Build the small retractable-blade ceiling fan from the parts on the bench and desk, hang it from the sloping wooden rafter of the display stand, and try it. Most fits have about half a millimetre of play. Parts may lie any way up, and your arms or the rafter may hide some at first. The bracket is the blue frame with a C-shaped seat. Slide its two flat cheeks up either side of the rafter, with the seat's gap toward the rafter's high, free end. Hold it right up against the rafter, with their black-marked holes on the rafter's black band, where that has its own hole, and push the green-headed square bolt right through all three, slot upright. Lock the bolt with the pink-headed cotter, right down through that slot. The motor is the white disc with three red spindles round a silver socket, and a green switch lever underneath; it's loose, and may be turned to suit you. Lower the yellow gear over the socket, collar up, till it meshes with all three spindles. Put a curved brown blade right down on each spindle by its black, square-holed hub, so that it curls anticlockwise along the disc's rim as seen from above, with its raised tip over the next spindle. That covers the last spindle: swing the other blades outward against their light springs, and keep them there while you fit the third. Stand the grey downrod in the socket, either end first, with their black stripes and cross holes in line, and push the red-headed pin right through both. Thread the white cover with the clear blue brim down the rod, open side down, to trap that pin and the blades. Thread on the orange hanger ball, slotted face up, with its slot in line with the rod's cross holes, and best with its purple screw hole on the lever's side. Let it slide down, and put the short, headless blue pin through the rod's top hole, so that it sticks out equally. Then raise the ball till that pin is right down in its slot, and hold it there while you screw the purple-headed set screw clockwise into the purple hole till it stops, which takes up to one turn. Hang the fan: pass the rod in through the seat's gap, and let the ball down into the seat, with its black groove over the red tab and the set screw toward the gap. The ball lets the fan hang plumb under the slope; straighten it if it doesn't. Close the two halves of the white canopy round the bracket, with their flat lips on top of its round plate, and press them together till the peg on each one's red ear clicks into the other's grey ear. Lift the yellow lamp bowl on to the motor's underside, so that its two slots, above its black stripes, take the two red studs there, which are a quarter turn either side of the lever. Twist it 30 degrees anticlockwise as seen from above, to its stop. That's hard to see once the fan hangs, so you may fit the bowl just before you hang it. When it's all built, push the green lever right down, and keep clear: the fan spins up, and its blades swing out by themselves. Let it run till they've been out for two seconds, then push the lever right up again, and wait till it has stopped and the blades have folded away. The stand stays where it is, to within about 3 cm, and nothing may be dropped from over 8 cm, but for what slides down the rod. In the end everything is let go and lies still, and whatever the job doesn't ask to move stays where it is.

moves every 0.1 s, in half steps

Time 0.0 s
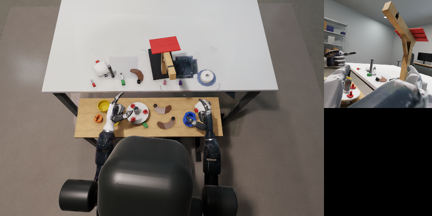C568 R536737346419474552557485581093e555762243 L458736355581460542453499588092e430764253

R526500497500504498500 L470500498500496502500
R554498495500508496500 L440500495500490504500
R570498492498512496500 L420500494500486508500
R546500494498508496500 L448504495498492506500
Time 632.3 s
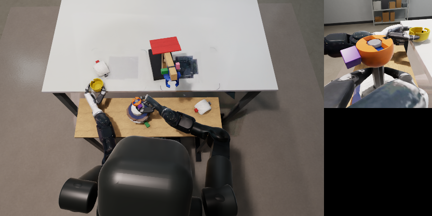C568 R466758359405530490492509599014e561732308 L409765391524499597403498524068e444756286

R494470506506498506490
R494476504504500506490
R492476502504500506490
R492474502504498506490
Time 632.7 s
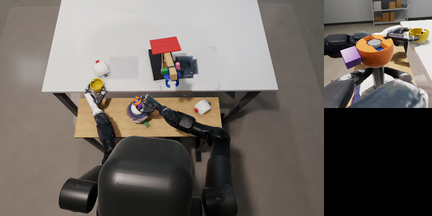C568 R466757359405529490492508599014e562732309 L409765391524499597403498524068e444756286

R494478504504500506490
R496484502
R498494500
hold
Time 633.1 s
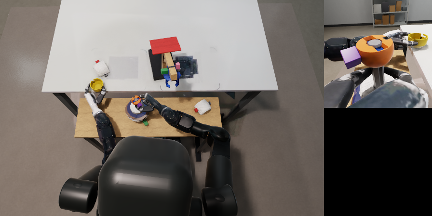C568 R465755360404527490492507599014e562731309 L409765391524499597403498524068e444756286

hold
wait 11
R506470496500498498491
R514440493500496496491
R545420482500488496491
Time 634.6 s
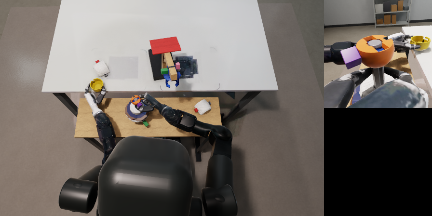C568 R465748357405527487489508599014e565728310 L409765391524499597403498524068e444756286

R577418476502486496491e595414519
R591442477502488492491e601410511
R591462487505492490491
R580466490504496492491
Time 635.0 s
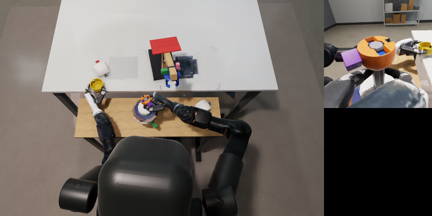C568 R479738352407530479481508598013e579716312 L409765391524499597403498524068e444756286

R556478491e552442497
R543482488500496496491e540440502
R540478492502496496492
R536472496
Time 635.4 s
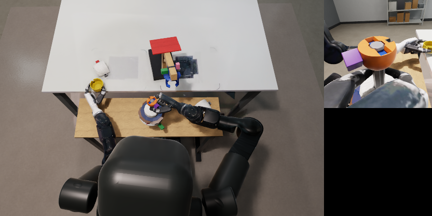C568 R486734348408531476478509597013e587708311 L409765391524499597403498524068e444756286

R534480498
R528488497500498498492e522456501
R522490497e516452505
R520488499
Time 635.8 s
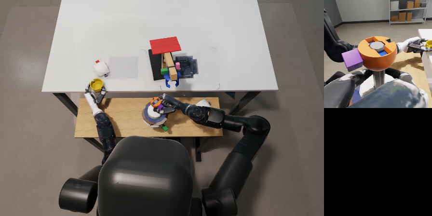C568 R490733346408531474476510597013e590702310 L409765391524499597403498524068e444756286

R518482505
R518488501
R518492499500500498492
R514494499e508474502
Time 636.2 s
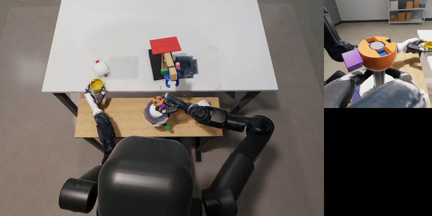C568 R492731346408531475477509597013e592699310 L409765391524499597403498524068e444756286

R510496501e504476504
R506496504
R504494508
R504498506
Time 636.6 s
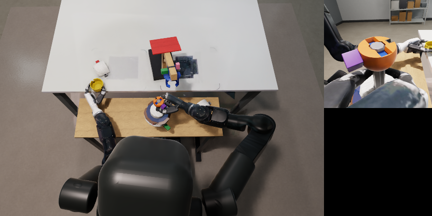C568 R492731345409532474476509597012e593697310 L409765391524499597403498524068e444756286

R504500504
R504500504
R502500502
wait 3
R494528504500500498492
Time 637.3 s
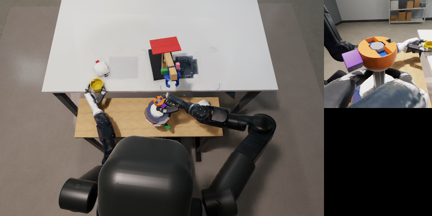C568 R493731346409532475477509597012e592697310 L409765391524499597403498524068e444756286

R488552509500500496492
R484570509500498494492
R478570499500496496492
R476566497500496496492
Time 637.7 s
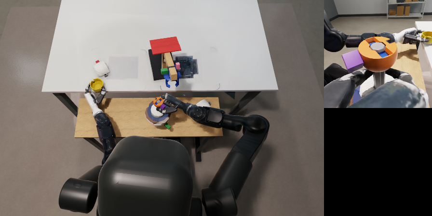C568 R492742350410537477478508597012e589702311 L409765391524499597403498524068e444756286

R476566497
R482542495
R482538493498496498492
R482538495
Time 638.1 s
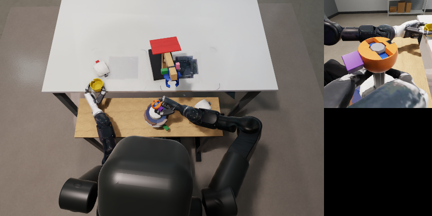C568 R489751350411539476477508597012e585708312 L409765391524499597403498524068e444756286

R484542499500498498492
R488528495
R491520490
R493518490
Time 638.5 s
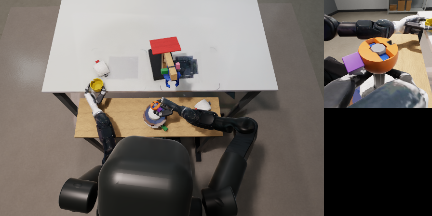C568 R488755351411539476478508597012e583711312 L409765391524499597403498524068e444756286

R496522492
R495522490
R495516490
R493512490
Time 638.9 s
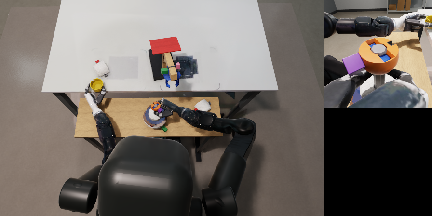C568 R488758351411540477478508597012e582712312 L409765391524499597403498524068e444756286

R496512492
R496514492
R495514490
R495514490
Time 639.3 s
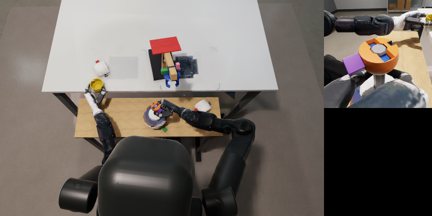C568 R488760351411539477478508597012e582713312 L409765391524499597403498524068e444756286

R495514490
R495512490
R497512490
R500512492
R500512492
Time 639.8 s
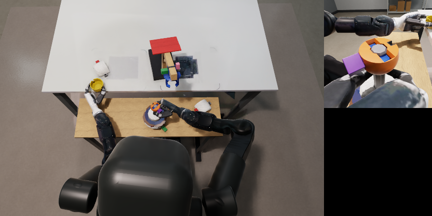C568 R488760351411539476477507597012e581714312 L409765391524499597403498524068e444756286

R499512490
R499512490
R500510492
R500508494
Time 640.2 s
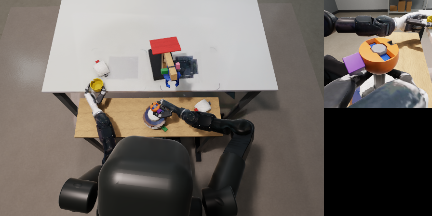C568 R487760351411538476477507597011e581714312 L409765391524499597403498524068e444756286

R502508496
R502508498
R502506498
R502506498
R502504500
hold
R502502500500500498536
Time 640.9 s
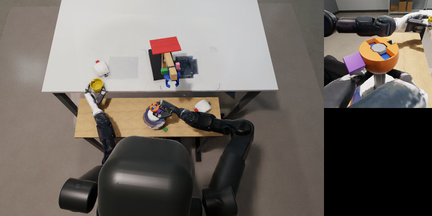C568 R487760350411538475476507597014e581715312 L409765391524499597403498524068e444756286

R502502500500500498536
R502502500500500500522
R500500500500500500505
hold
